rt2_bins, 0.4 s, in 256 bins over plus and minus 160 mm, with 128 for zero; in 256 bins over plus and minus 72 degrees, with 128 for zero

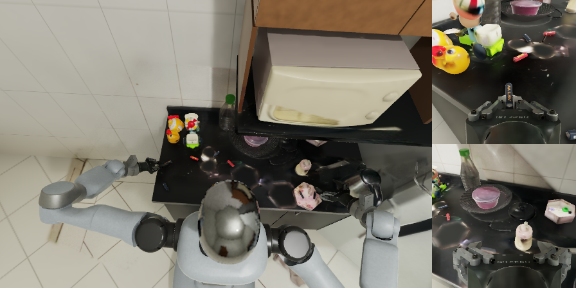R 294 -462 240, 73 32 -61, 38 -92 -3, 102. L 435 323 28, 44 -69 -58, -84 -54 0, 13. Camera -113 34 1262, 49 1 -87, 6 -100 2

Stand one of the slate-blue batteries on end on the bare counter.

0 128 128 128 128 128 128 0 125 122 132 131 126 125 255
